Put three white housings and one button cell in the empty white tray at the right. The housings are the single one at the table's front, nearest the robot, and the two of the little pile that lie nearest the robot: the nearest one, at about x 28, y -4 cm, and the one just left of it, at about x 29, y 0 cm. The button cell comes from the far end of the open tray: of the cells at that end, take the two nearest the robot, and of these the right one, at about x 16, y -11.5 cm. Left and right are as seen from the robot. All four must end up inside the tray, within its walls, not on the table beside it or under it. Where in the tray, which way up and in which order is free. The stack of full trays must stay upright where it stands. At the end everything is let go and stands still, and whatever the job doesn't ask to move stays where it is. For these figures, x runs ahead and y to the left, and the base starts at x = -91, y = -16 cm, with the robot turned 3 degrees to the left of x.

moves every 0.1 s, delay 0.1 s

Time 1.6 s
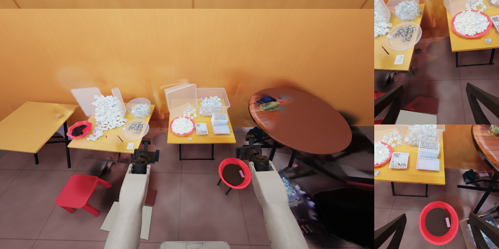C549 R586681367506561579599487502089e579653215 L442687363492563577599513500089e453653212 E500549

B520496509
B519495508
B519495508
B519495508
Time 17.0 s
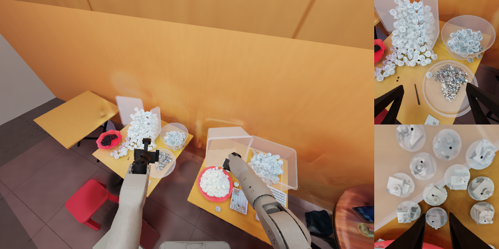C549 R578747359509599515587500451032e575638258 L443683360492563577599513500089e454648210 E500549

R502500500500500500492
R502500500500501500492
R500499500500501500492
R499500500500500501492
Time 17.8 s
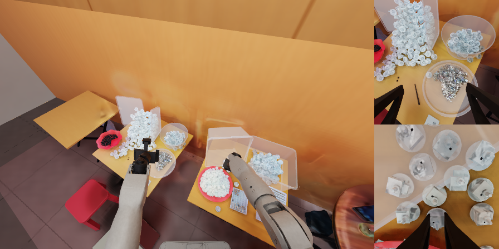C549 R579747359509599515587500450019e577638257 L443683360492563577599513500089e454648210 E500549

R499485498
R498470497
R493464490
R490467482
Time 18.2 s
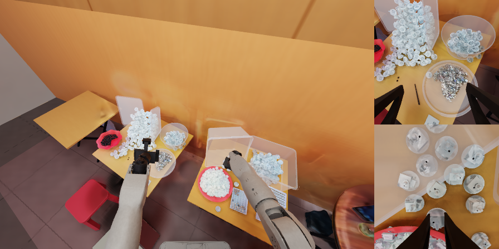C549 R578736359509598515587499450019e577641251 L443683360492563577599513500089e454648210 E500549

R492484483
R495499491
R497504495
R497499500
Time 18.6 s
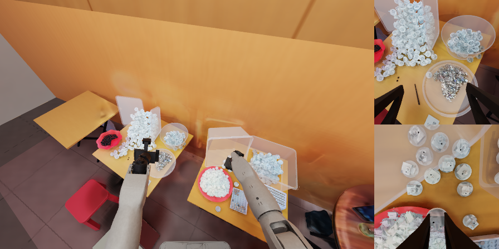C549 R578733354510599514587498450019e577643244 L443683360492563577599513500089e454648210 E500549

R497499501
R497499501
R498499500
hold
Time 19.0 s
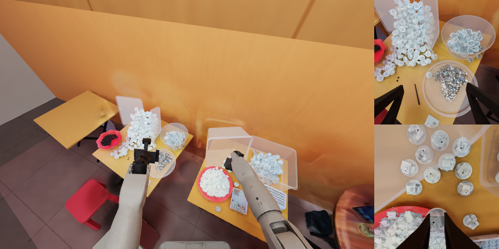C549 R577733354510599514587499450019e577643244 L443683360492563577599513500089e454648210 E500549

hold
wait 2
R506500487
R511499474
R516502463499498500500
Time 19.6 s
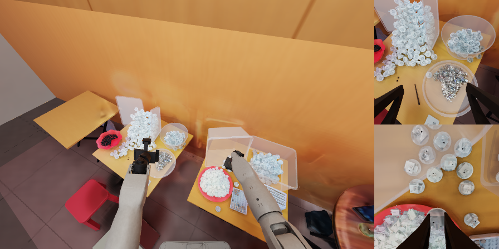C549 R576730353507598517587502451019e579644239 L443683360492563577599513500089e454648210 E500549

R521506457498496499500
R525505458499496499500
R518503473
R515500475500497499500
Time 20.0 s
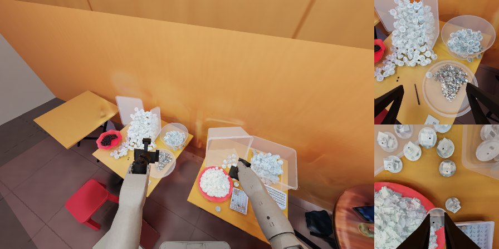C549 R584733337508599515589500455019e585647226 L443683360492563577599513500089e454648210 E500549

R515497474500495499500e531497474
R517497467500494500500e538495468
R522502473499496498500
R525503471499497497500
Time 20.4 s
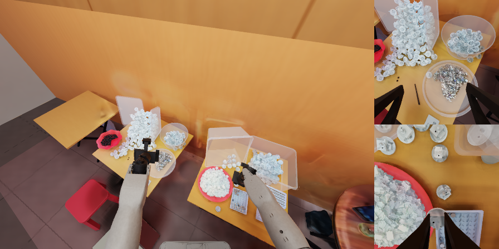C549 R587731327506599516592501461019e595646216 L443683360492563577599513500089e454648210 E500549

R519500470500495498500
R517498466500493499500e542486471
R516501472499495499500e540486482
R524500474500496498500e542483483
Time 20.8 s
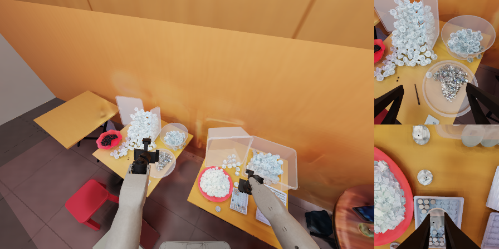C549 R590732317503599516595502468019e606642207 L443683360492563577599513500089e454648210 E500549

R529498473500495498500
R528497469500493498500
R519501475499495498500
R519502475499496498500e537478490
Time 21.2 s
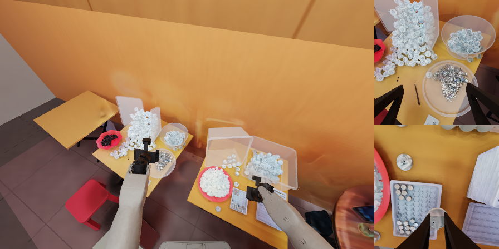C549 R601731307505599516597500474019e620636201 L443683360492563577599513500089e454648210 E500549

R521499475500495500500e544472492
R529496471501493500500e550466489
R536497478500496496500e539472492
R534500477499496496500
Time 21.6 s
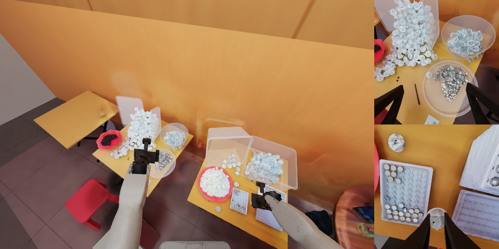C549 R607730299503598517598500480019e632628197 L443683360492563577599513500089e454648210 E500549

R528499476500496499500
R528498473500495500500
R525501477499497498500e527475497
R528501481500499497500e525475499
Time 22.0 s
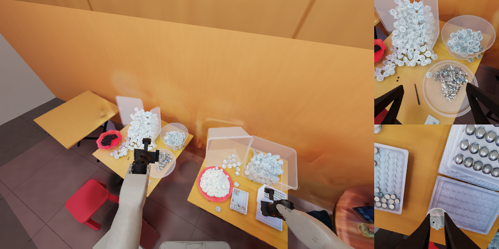C549 R615731289501599517599501485019e642619194 L443683360492563577599513500089e454648210 E500549

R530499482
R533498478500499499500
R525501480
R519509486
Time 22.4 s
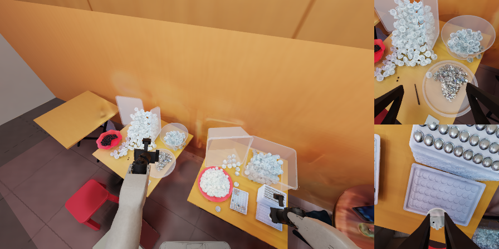C549 R625731282502599516599500486019e649611192 L443683360492563577599513500089e454648210 E500549

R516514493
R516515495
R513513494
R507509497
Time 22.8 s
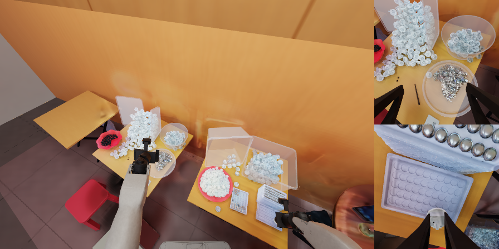C549 R630736280502599516599500486019e650610192 L443683360492563577599513500089e454648210 E500549

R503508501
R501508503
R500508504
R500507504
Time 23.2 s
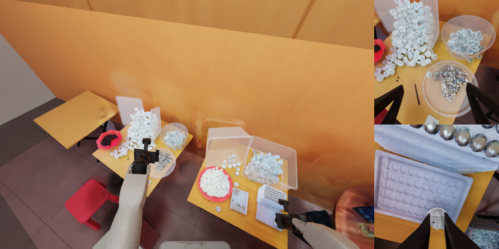C549 R631739280502599516599500486019e649612193 L443683360492563577599513500089e454648210 E500549

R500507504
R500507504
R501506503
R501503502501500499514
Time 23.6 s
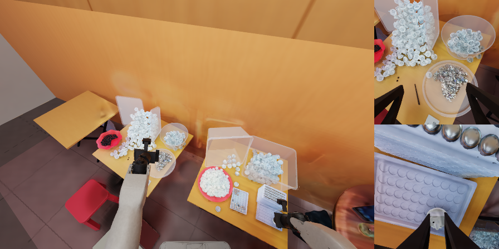C549 R631742281502599516599500486019e647614194 L443683360492563577599513500089e454648210 E500549

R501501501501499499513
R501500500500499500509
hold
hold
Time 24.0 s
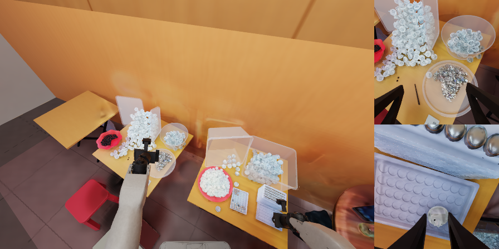C549 R631742281502599517599500486030e648613194 L443683360492563577599513500089e454648210 E500549

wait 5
R500485500
R500470500
R491462508500497500500
R483464516500493499500
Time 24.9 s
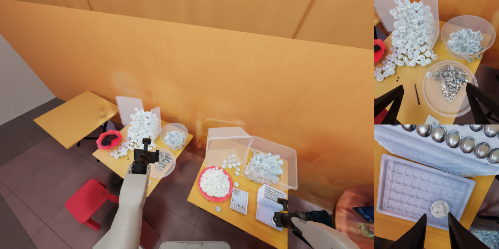C549 R630734281503599516599499487030e650611194 L443683360492563577599513500089e454648210 E500549

R473477524500491500500
R470487527500490500500
R470491529500489500500
R481494519500493500500e501502520
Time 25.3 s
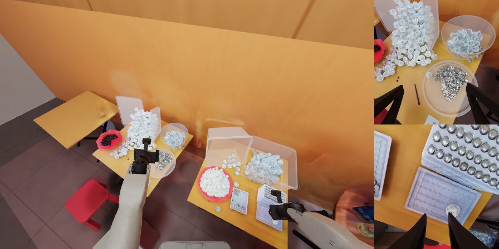C549 R619727290501599515600499502030e651610199 L443683360492563577599513500089e454648210 E500549

R482495521500493501500e502501524
R480494526500490500500
R479491535500488499500
R486491528502493500500
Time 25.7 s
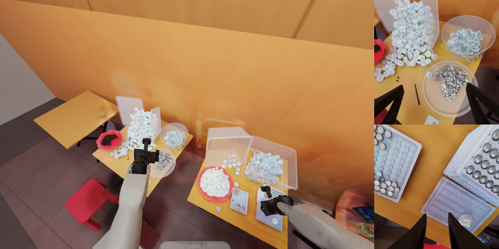C549 R611726297499599513599499516030e650612207 L443683360492563577599513500089e454648210 E500549

R482493526501493501500e500500527
R479497522499490500500e500499532
R476496530498488499500e496502539
R486490535501492499500e498499534
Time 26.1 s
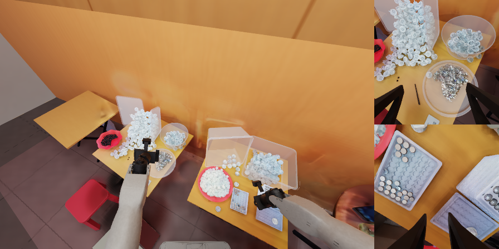C549 R602727301496599510596501526030e649614216 L443683360492563577599513500089e454648210 E500549

R485489542502493500500e495502535
R481492540501494500500
R479496538501494500500
R480499522501496501500
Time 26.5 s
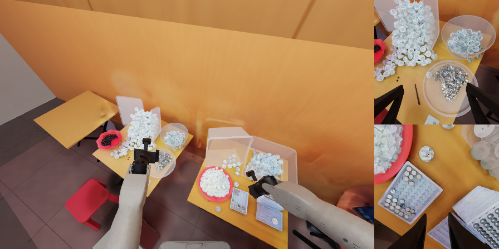C549 R597723317497599511594499535030e646615228 L443683360492563577599513500089e454648210 E500549

R484508519e491502526
R487518520e487504530
R490519526e483506532
R489513532
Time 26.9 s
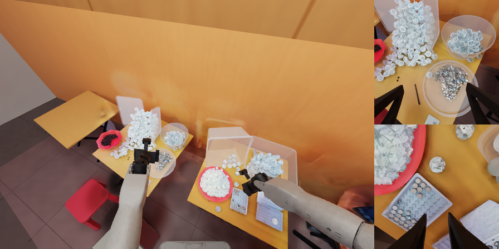C549 R594731321498600509593499536030e641617236 L443683360492563577599513500089e454648210 E500549

R488510523
R492513511
R496515501e494500513
R498513501e496497514
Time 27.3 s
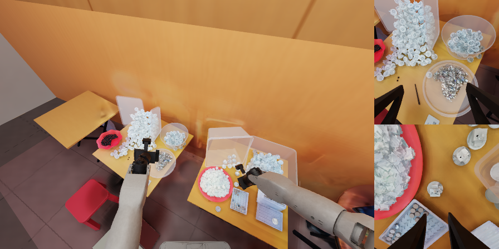C549 R590736326496599511593500537030e636620243 L443683360492563577599513500089e454648210 E500549

R498505509
R499500515
R497503510
R496506504
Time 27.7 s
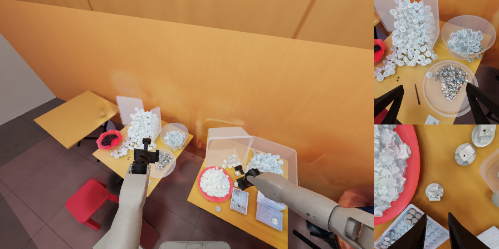C549 R590738330496599512593499536030e635619247 L443683360492563577599513500089e454648210 E500549

R496506502e498497511
R496506502e499495512
R499500507
R501495511
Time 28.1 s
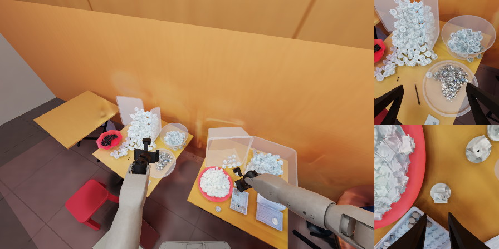C549 R589741328496599510593500537030e634619249 L443683360492563577599513500089e454648210 E500549

R499497505
hold
hold
hold
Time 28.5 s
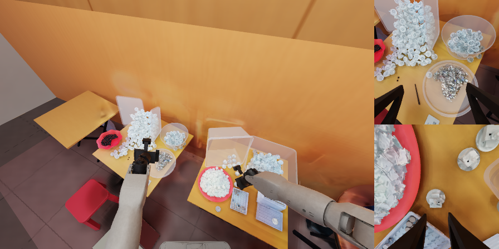C549 R589740330496599511593500536030e633619250 L443683360492563577599513500089e454648210 E500549

R498503501
R498506503
R496509503
R494509504
R495509504e493500511
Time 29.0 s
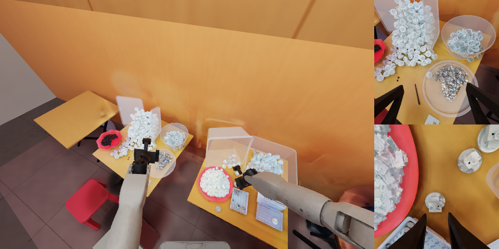C549 R588743331496599511593500536030e631620251 L443683360492563577599513500089e454648210 E500549

R496507505e494498512
R497503508
R498502509
R497503505
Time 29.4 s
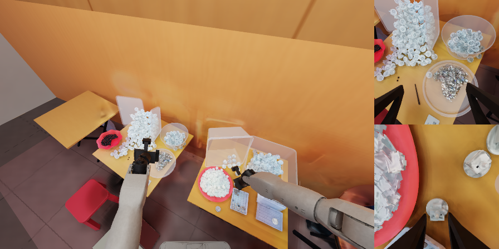C549 R588746332496599512593499536030e629620254 L443683360492563577599513500089e454648210 E500549

R497503502
R498502501500500501495
R499501500500500500495
R500500500500500500492e501497504
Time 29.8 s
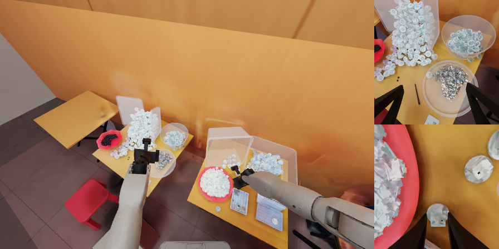C549 R587747333495599511593500536026e628621255 L443683360492563577599513500089e454648210 E500549

R499500500500500500492e501497504
R500498502500500500492
R500499501500500500492
R501500500500500500492
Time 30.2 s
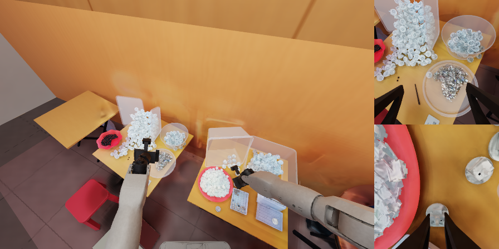C549 R587747333496599512593500536019e628620255 L443683360492563577599513500089e454648210 E500549

R500500499500500500495
R500500500500500500495
R499484498500500500506
R498469497
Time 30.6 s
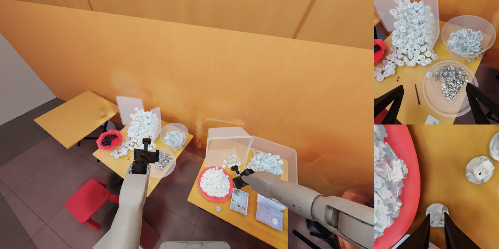C549 R586746332496599512593499536019e630619255 L443683360492563577599513500089e454648210 E500549

R495462490
R496464485
R498481485
R501497488
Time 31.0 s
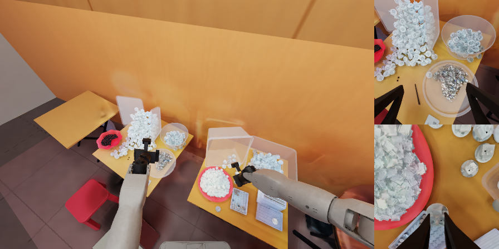C549 R583731330495599513593500536019e637615252 L443683360492563577599513500089e454648210 E500549

R503503494
R501501497
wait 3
R509500489
R518500479500501500500
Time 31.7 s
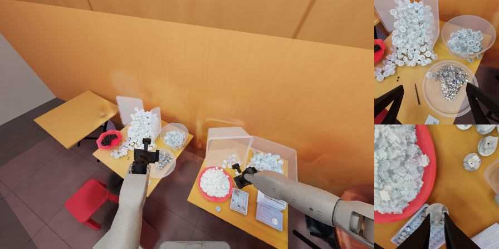C549 R584732328495599512593500536019e640614249 L443683360492563577599513500089e454648210 E500549

R527500471500503500500
R532500468500504500500
R533499469501505499500
R522498484501503499500
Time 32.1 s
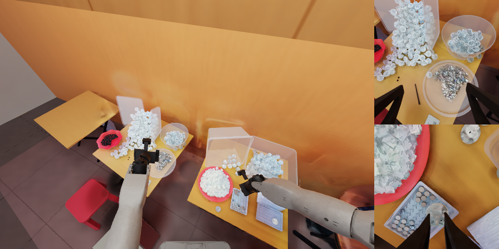C549 R594732316496599512595500532019e646610242 L443683360492563577599513500089e454648210 E500549

R518497484502503500500e514486491
R518496481503504501500e517484488
R522495475502505501500
R524499482501504499500
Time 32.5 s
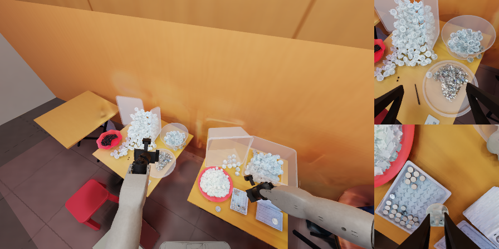C549 R599731308494599515596501528019e652605237 L443683360492563577599513500089e454648210 E500549

R526500481501504499500
R523497479502504500500
R525496474502505500500
R520499480500503500500
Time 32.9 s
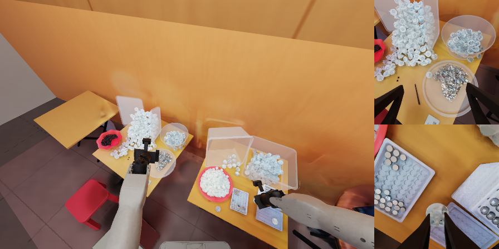C549 R608731300495598518598501522019e657600231 L443683360492563577599513500089e454648210 E500549

R521500480500502500500
R523499480501503500500
R525500475502503500500
R521500480
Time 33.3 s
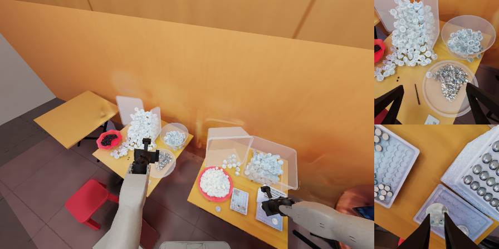C549 R616731293496598519598500518019e661596226 L443683360492563577599513500089e454648210 E500549

R517509486
R513514492
R510515495
R507513495
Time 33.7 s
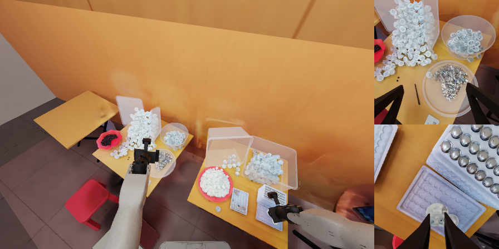C549 R623734288497598519598500517019e662594224 L443683360492563577599513500089e454648210 E500549

R504509495
R500508499e496508496
R499508504e495510497
R497509502
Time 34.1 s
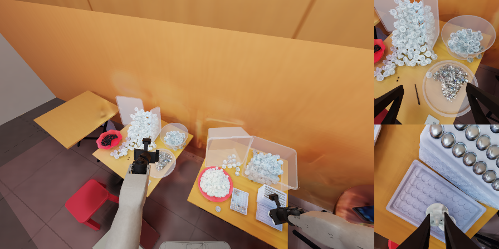C549 R625738288497598520599499517019e661596223 L443683360492563577599513500089e454648210 E500549

R497509499
R498508502
R499508503
R498506503
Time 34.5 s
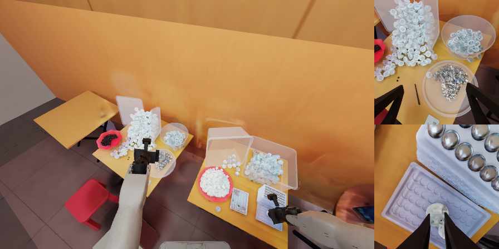C549 R625741288497598519599500517019e660599223 L443683360492563577599513500089e454648210 E500549

R497503502500500500514
R498501501500500500513
R498500501500500500509
hold
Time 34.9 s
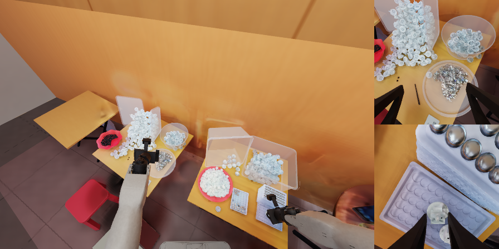C549 R624742288497598519599500517030e659599223 L443683360492563577599513500089e454648210 E500549

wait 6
R500485501
R500470501
R489463504499497501495
R486463511499494499495
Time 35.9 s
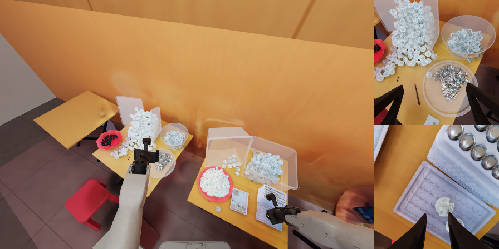C549 R621734287496598517598501519029e661597224 L443683360492563577599513500089e454648210 E500549

R475474516499492499495
R469484517499490499500
R465491515498490500500
R463493514498490500500
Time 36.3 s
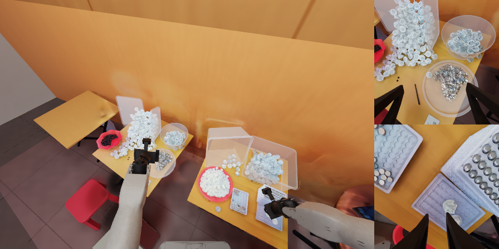C549 R612727293497599514595499531025e662595226 L443683360492563577599513500089e454648210 E500549

R463494513497489500500
R465494513497489500500
R464496516498491500500
R463497517499492500500
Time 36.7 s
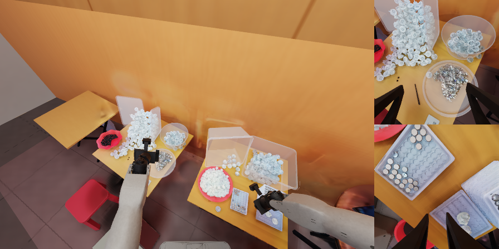C549 R599725298497600509590499544025e657600232 L443683360492563577599513500089e454648210 E500549

R464499515499493500500
R469509516499496501500
R476518518
R485518513
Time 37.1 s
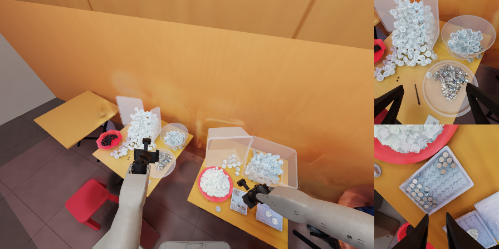C549 R587727304496600508587500550025e651607238 L443683360492563577599513500089e454648210 E500549

R491518508
R497519506e489506514
R500515506e493502514
R502510511
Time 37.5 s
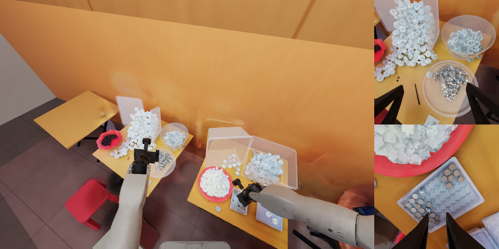C549 R585736305497600506586500551025e645611243 L443683360492563577599513500089e454648210 E500549

R499507515
R497507511
R496506506
R499506504e496499510
